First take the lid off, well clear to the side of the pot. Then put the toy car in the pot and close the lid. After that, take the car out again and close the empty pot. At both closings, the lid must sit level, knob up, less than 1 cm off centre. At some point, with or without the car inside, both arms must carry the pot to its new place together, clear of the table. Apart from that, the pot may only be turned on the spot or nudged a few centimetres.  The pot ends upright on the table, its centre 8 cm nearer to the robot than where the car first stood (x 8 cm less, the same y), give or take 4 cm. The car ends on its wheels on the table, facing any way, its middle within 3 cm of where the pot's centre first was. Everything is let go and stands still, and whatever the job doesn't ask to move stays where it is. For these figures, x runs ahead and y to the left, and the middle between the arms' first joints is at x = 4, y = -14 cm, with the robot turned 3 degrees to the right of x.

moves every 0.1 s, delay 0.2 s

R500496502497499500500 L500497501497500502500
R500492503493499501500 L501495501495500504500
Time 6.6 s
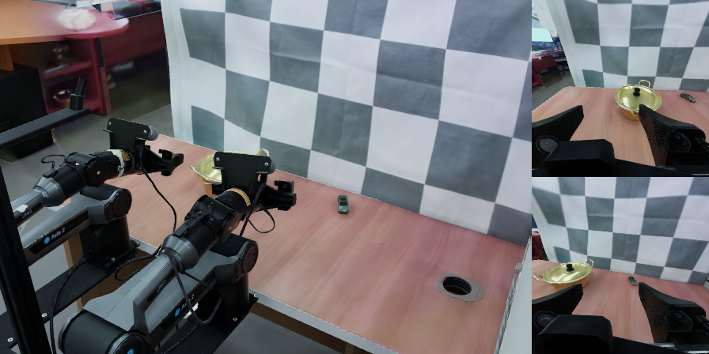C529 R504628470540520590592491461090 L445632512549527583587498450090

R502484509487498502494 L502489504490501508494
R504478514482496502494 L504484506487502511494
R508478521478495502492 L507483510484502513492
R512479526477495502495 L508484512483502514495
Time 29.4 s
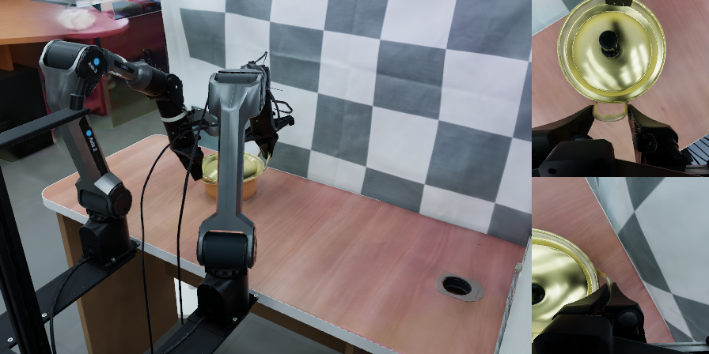C529 R503649544511597524588480544007 L459652523522597511544500410054

hold
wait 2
R500490500501502500494 L500491500500501500490
R501480500 L499481501500502500490
R509474491501509500494 L503474502500508500490
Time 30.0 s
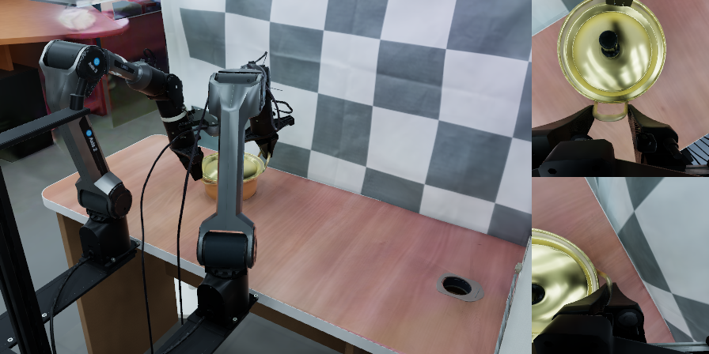C529 R503649544511597524588480543007 L459652523522597510544500410054

R516468483501514500494 L507470503500513500490
R525474477501515500494 L517476498501514499490
R530482472501514500494 L524484491500512499490
R533490470500511500494 L529492486500511499490
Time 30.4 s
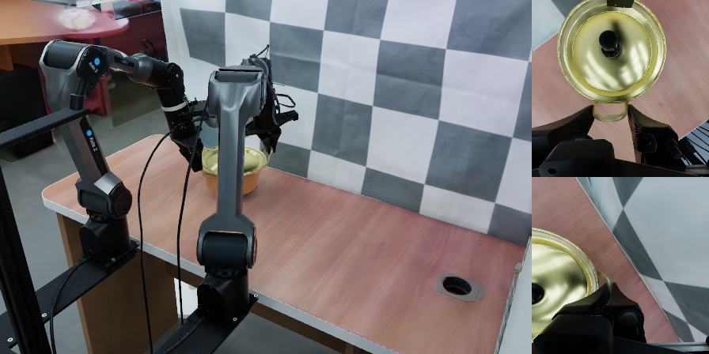C529 R506644541513596523591479535007 L460646524522597508535500406054

R533493470500511500494 L530495485500511499490
R533494471501512500494 L530495487500511499490
R533494472502512499494 L530495488500511499490
R533494472502512499494 L531495488500511499490
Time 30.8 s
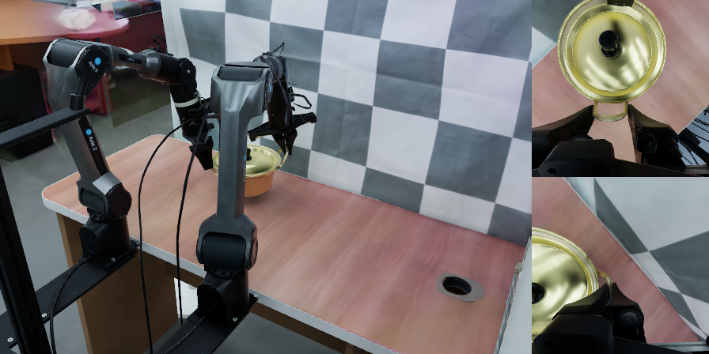C529 R517642530516597520595480523007 L468644520523597505522499402054

R533493472502512499494 L532495488500511499490
R532493473502512499494 L532495488500510499490
R532494472502512499494 L532495488500510499490
R532494471502512499494 L533496487500510499490
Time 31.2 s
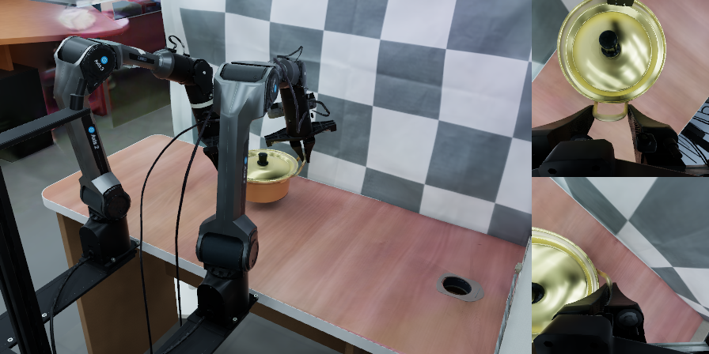C529 R527641520518597517597480509007 L478644517523597501508500400054

R532494471501512499494 L533496487500511500490
R532493471501512499494 L533495487500511500490
R532493471501512499494 L534495487500511499490
R531494471502512499494 L533496487500511499490
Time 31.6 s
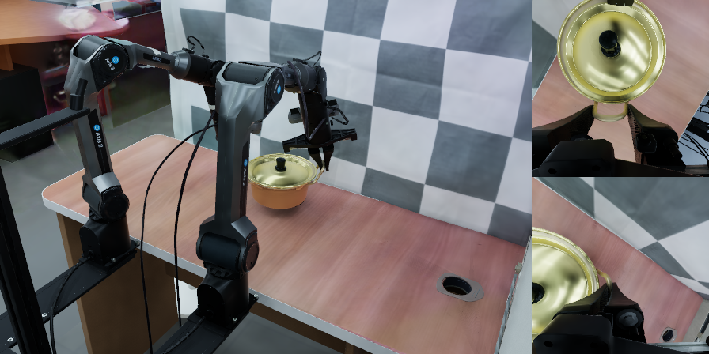C529 R538641510521597515598479496007 L488644513523597498494500400054

R531494470501512499494 L534496486500511499490
R532494469501512499494 L536496485500511500490
R532494470501512499494 L536495485499510500490
R531496469501512499494 L536498484499511500490
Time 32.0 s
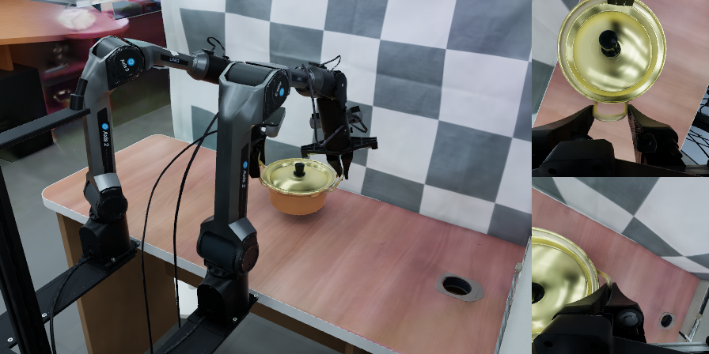C529 R548641499523597512596479482007 L499644510523597495480500402054

R530498469501512499494 L536500485499511500490
R528499471501511499494 L533501486499510500490
R519505477501511499494 L524507492499510500490
R510512483501512499494 L516514497499510500490
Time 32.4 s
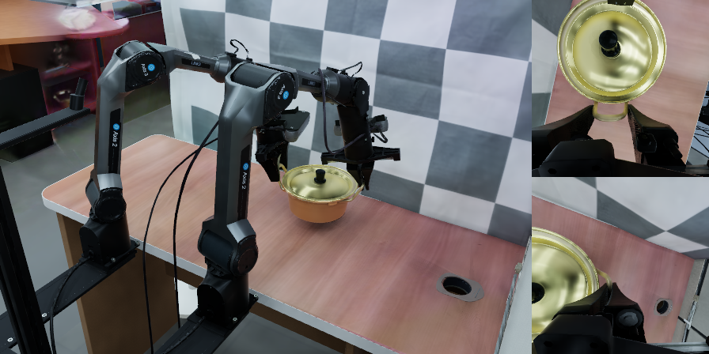C529 R557642489525597508593479469007 L511644506522597492466500406054

R504516490501509499494 L508518500499507500490
R503516497502505499494 L504519500
R504511502502502498494 L502514500
R504508503 L501511499
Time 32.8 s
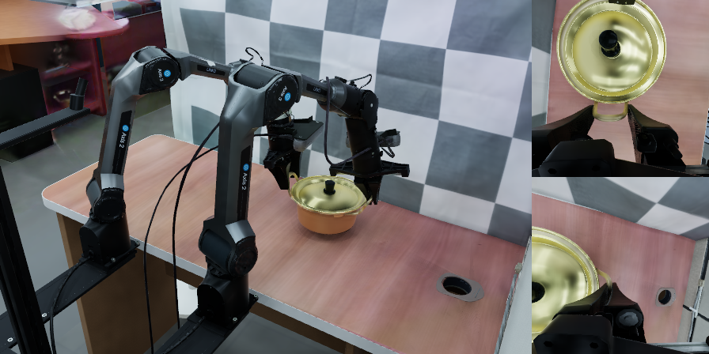C529 R560647482525597505588479458007 L516649505520597488454499411054

R504503503501501499514 L500506498499497500515
R503500503501501499513 L499503497499497500515
R502500502501500499509 L499502497499498500511
hold
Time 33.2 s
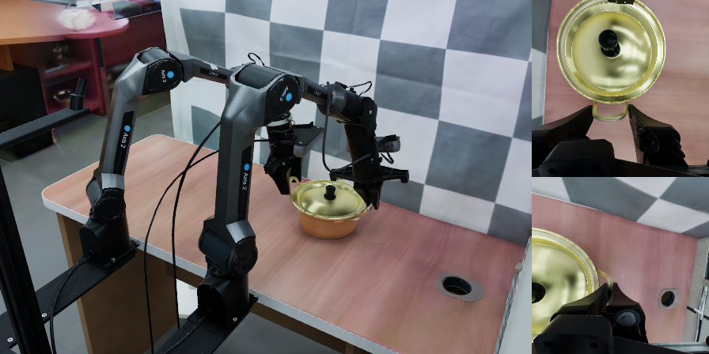C529 R561649482527596506587479456013 L516653505520597488454498411061

R499502498498497501500 L502497501
R499502498497497501500 L501497502
R499502498497498501500 L501497502
R499497498498498501500 L501485501
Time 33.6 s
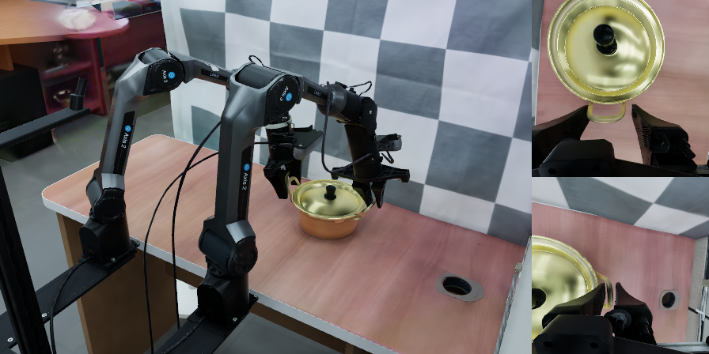C529 R561649483528596508586479454018 L516654504519597487455497411067

R499493498 L501472501
R499487498 L498467502501492500500
R499481499499499502500 L495467503501485502500
R495477501500499505509 L484477508501479503494
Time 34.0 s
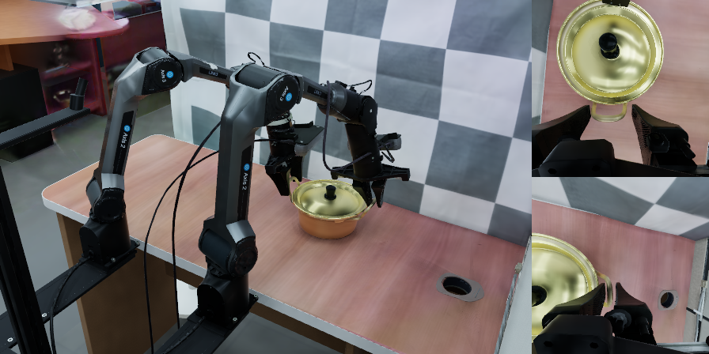C529 R561648483527596507587479456018 L517650504521597487457498410067

R490474504501499507509 L475486513501477503494
R481482507501500508510 L468492517501477503493
R474490509501500508506 L465497519501476503500
R469496511501500508509 L466499521501475503495
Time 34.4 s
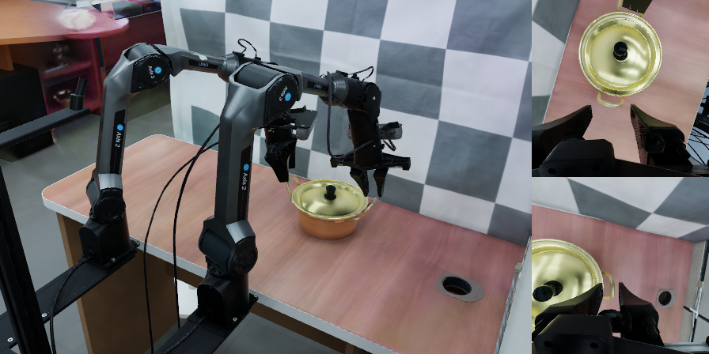C529 R559642485522597508589483457028 L513643505522597492477497403061

R467498514501500508506 L467498521502475502500
R477498509501500506500 L478498516502483501500
R479499507500501505506 L480498515502485501495
R479499506500501505506 L481498515502486501500
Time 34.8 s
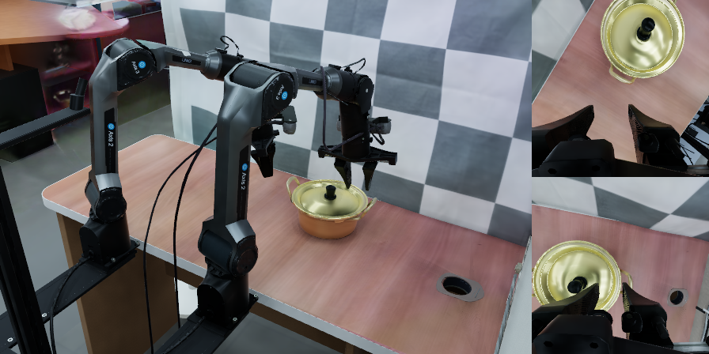C529 R551641489514599509590491458038 L502643510519598497504496400056

R479499506500501505500 L480498514502485501500
R484500504500500504500 L485498512502490501500
R486500502500500504506 L488498511502491501500
R487500501500501503506 L489498510502493501500
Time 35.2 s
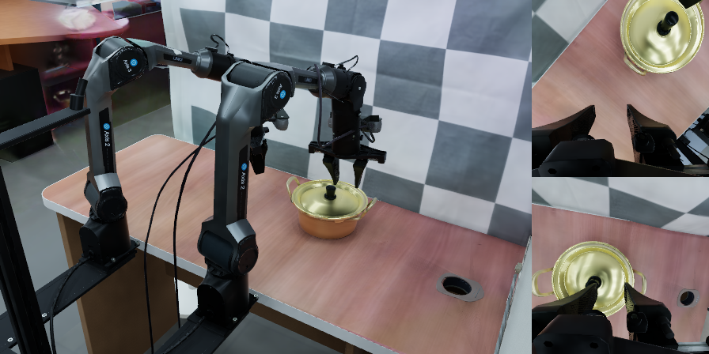C529 R546640491510599510590495457043 L497643513518598500519497402052

R487500502500501503500 L488498510502492501500
R487500502500501503500 L488498510502493500500
R487500502500500503500 L489498510502493500500
R488500501499500503500 L489498510502493501500
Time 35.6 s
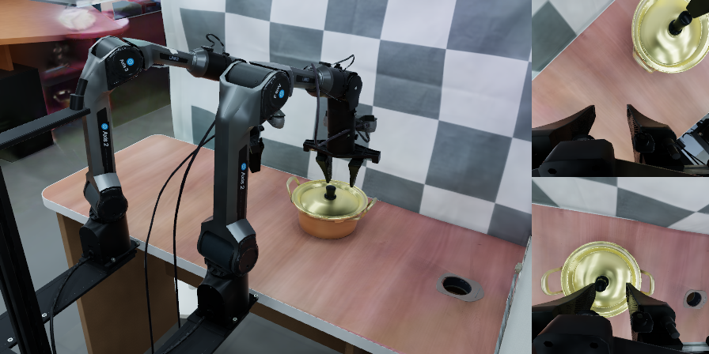C529 R543640493508599511590498457049 L494643514517599502527497404052

R488500501499500503500 L490498509503494501500
R491500499499501503500 L492498508502496501500
R494500499 L494498506502498500500
R496500498 L496498506
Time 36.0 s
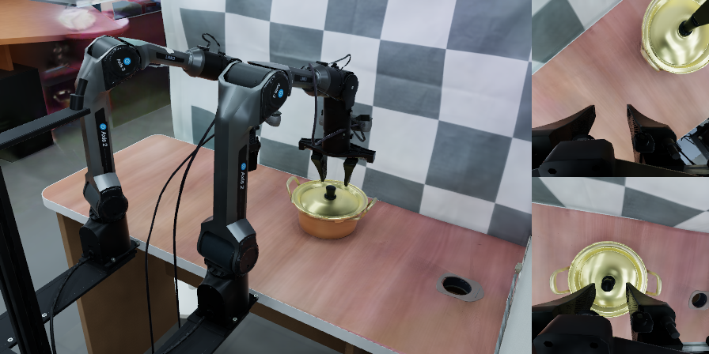C529 R540641494506599511591500458049 L491642516516599503534498406052

R497500498 L497498505
R497500498 L498498505
R497500498 L498498505
R498500498 L498498504
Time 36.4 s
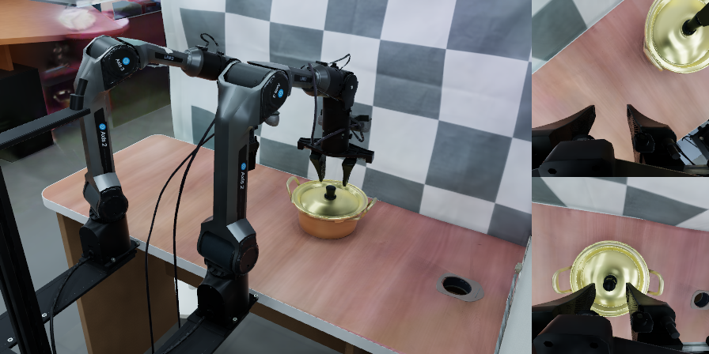C529 R540641494505599511590500457049 L491642516516599504535498406052

R498500499 L499499503
hold
hold
hold
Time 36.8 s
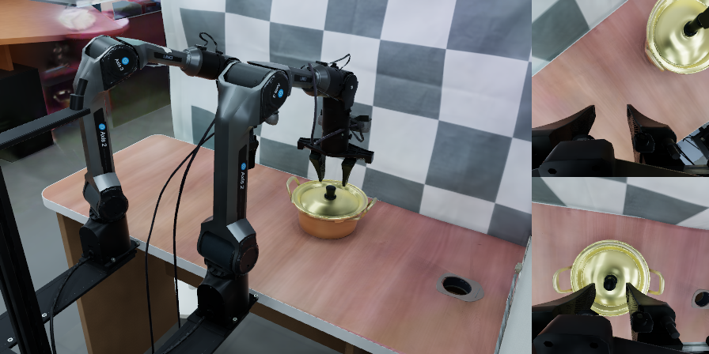C529 R539641494504599511590501457049 L490642517517598505535499407052

hold
R498509501
R497519503
R497524503
R501526505
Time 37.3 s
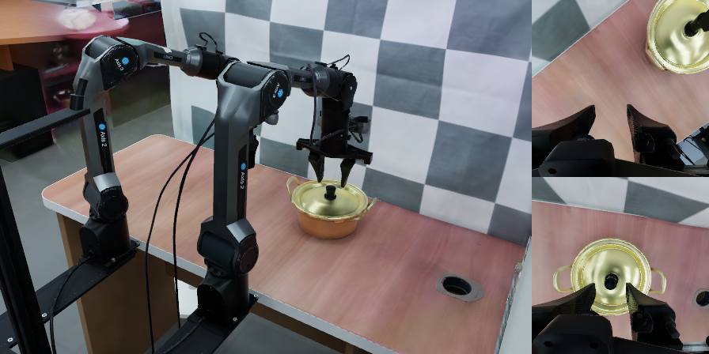C529 R538642494504599510590501457049 L490642517517598505535499407052

R503522504
R503517504
R503510504501500499460
R503506504501500499460
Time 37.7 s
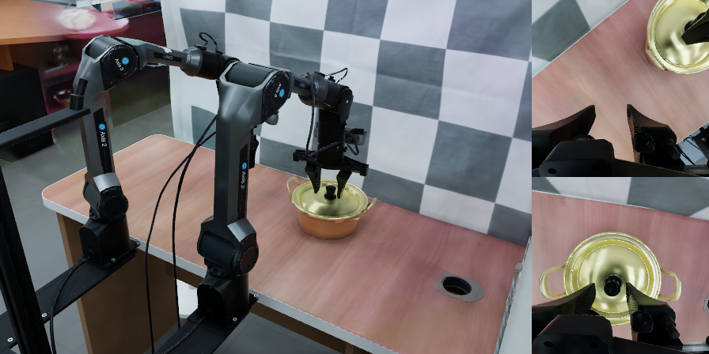C529 R537648494503599510590501457049 L490642517517598505535499407052

R503505503501500499475
R503505503500500500487
R503505503500500500487
R502504502501500500487
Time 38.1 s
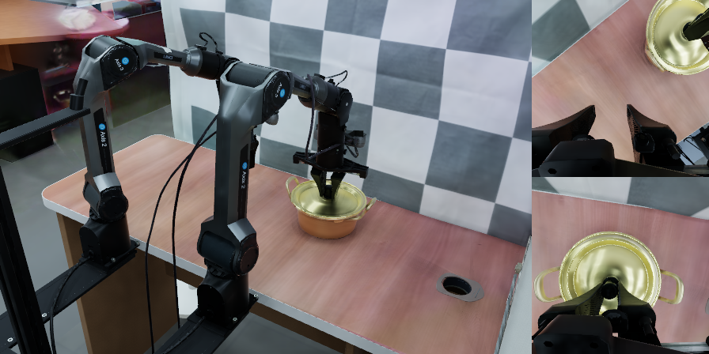C529 R537649494504599510590501457023 L490642517517598505535499407052

R502493502501501499490
R502483502500502499490
R505469500501506499490
R507457497502508498490
R506457494502509498490
R517466486502510498490 L507500496
